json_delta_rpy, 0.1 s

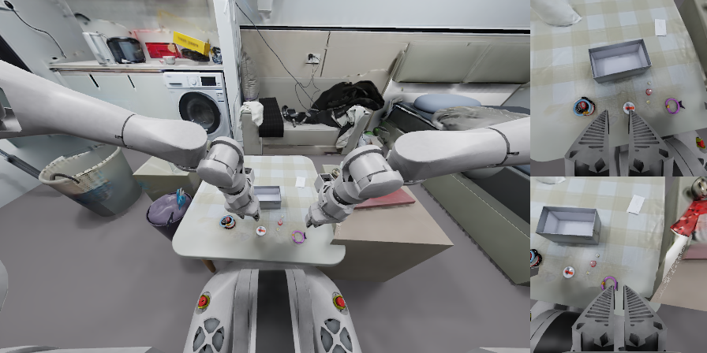R 345 -151 105, 25 6 -97, 10 -99 -4, 20. L 373 82 108, 25 -8 -96, -22 -98 2, 46. Base. Camera 45 24 603, 75 0 -66, 0 -100 0

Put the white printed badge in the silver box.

{"right": {"position": {"x": -0.1, "y": 2.4, "z": 1.6}, "rotation": {"roll": -0.2, "pitch": 0.3, "yaw": -0.3}}, "left": {"position": {"x": -0.4, "y": -3.8, "z": 0.5}, "rotation": {"roll": 0.4, "pitch": 0.2, "yaw": 0.0}}}
